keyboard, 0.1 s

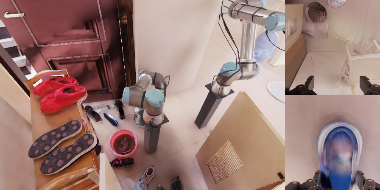R -19 1482 945, -9 94 32, -96 0 -26, 69. L 838 533 550, 20 88 -44, 90 1 44, 88. Camera 1522, 0 76 65, 100 0 0

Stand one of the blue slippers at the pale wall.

R> x40
